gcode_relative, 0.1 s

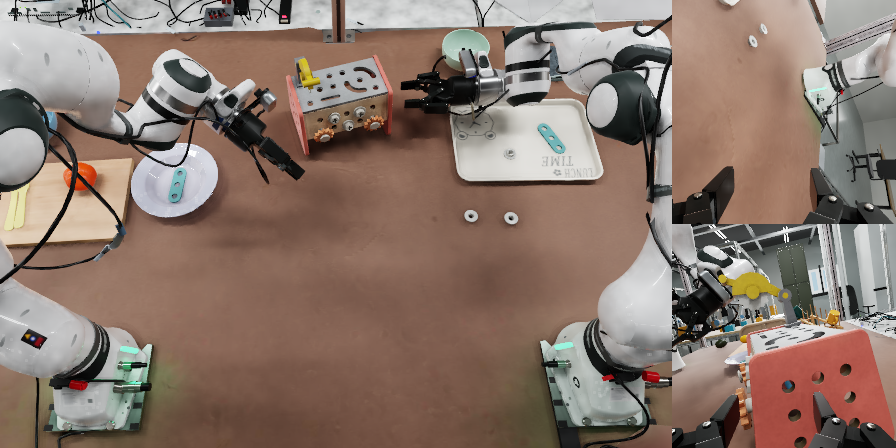R 634 -165 121, -5 100 -3, 99 5 -16, 66. L 351 93 198, -50 -75 -42, -48 -16 86, 65. Camera -188 -2 1049, 44 2 -90, -1 -100 -2

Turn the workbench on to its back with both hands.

T1 G91 G1 X0.3 Y-0.3 Z0.1 A0.0 B0.0 C0.0 S66.0
T2 G91 G1 X4.0 Y1.3 Z-3.0 A-3.0 B-2.1 C1.7 S65.2
